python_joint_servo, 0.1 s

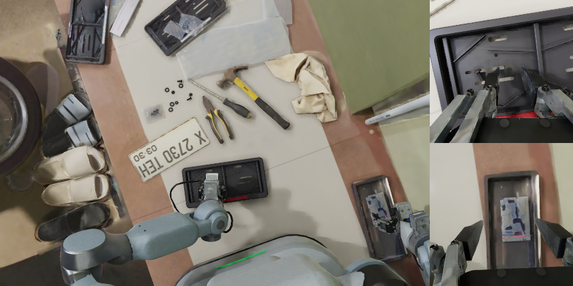R joints -137 67 62 103 30 -21 -20, 2 -495 109, 33 -4 -94, -12 -99 0, 75. L joints 20 -66 82 -92 -101 4 -56, 283 2 24, 30 -11 -95, -34 -94 0, 30. Camera 279 -23 1435, 10 -2 -99, -35 -94 -1
right.servo_j([-2.390, 1.164, 1.076, 1.792, 0.526, -0.365, -0.341])
right.gripper.move(0.075)
left.servo_j([0.346, -1.150, 1.435, -1.610, -1.771, 0.062, -0.979])
left.gripper.move(0.030)

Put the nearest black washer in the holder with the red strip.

left.servo_j([0.337, -1.142, 1.432, -1.636, -1.777, 0.065, -0.995])
